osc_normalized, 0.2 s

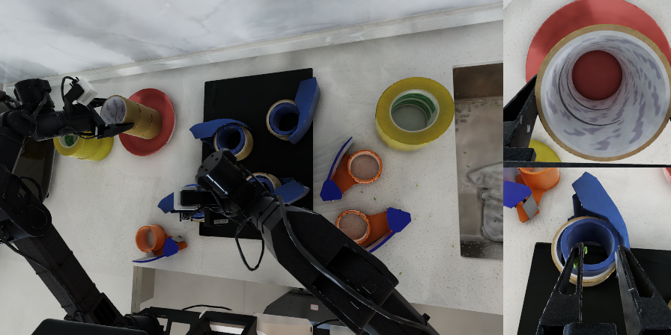R 291 135 124, 2 88 -48, 100 -1 1, 26. L 520 370 121, 36 -39 -85, -73 -68 1, 90. Camera 277 -211 719, 12 34 -93, -3 -94 -34

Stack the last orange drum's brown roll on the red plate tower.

[0.134, -0.004, -0.076, 0.040, -0.007, -0.131, 0.49, 0.001, 0.000, -0.016, -0.004, 0.014, 0.001, 0.01]
